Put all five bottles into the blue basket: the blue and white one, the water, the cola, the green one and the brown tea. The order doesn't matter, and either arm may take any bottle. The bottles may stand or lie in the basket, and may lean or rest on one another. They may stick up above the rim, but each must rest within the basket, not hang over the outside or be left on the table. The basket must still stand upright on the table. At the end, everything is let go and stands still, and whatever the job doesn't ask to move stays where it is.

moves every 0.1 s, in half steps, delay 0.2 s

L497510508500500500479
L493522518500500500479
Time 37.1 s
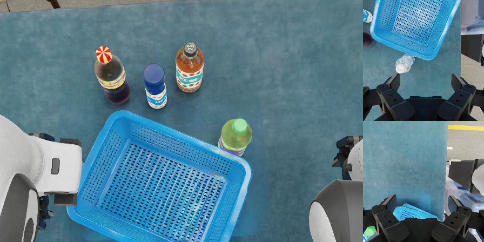C573 R569698279501600495504495400085e571610164 L444694280498600502498502400085e445611161

L485540535498500500483
L481548547498500500492
L478548553
L480546551
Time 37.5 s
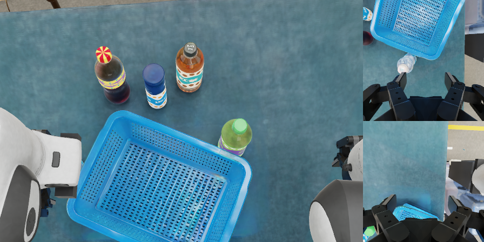C573 R569698279501600495504495400085e571610164 L442699285499600502498502400064e445609166

L481548547
L483550543498500498500
L488532527
L490526521
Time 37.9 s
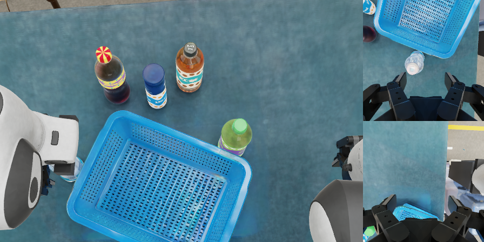C573 R569698279501600495504495400085e571610164 L439709295499600501498501400064e444604181

L495524518
L493534520
L495522514
L495512510
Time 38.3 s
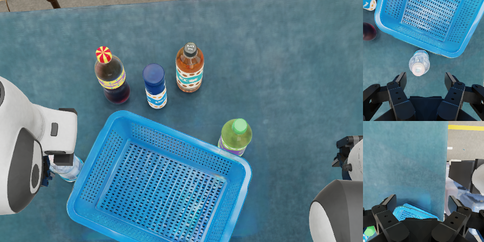C573 R569698279501600495504495400085e571610164 L437716299499600501498501400064e444603189

L495512508
L495520510
L497520510
L500510506
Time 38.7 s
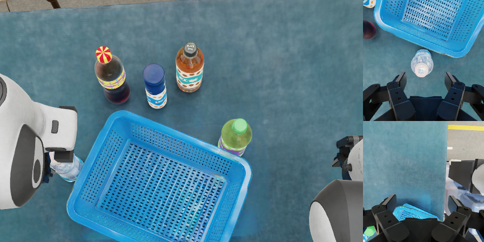C573 R569698279501600495504495400085e571610164 L436718301499600501498501400064e444603193

L498508506
L498510506
L497516508
L498510506
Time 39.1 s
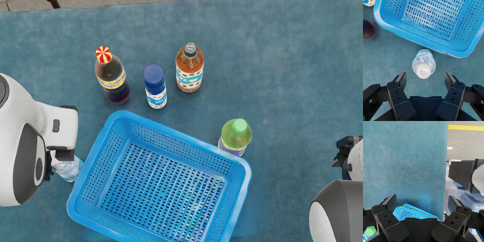C573 R569698279501600495504495400085e571610164 L435721302499600501498501400064e443603197

L500504504
hold
hold
hold
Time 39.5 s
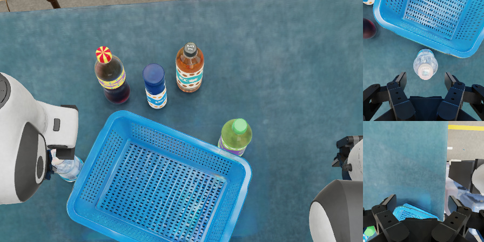C573 R569698279501600495504495400085e571610164 L435723303499600501498501400064e443603199

L500510500
L498518500
L498534502
L498542502
L500536502
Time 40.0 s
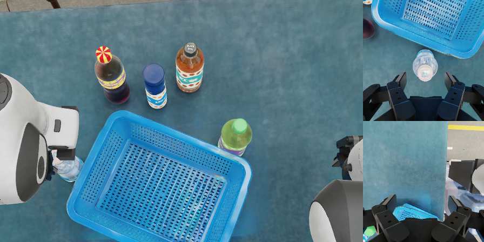C573 R569698279501600495504495400085e571610164 L435724303499600500498500400064e443603200

L500524502
R491498511500500500479 L498510502498500500460
R482498523500500500479 L500508500498500500460
R467498542500500500483 L500506502500500500460
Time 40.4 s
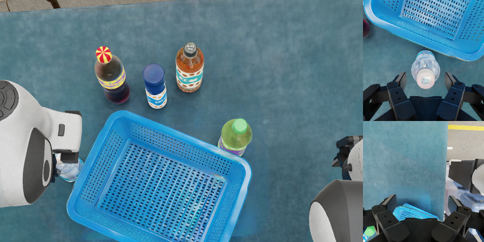C573 R568698279501600495504495400083e571610165 L435732303499600500498500400062e443603205

R460498553500500500493 L500502502500500500460
R456496557 L500488500500500500460
R458496555 L500474500500500500468
R460498551 L500444500500500500472
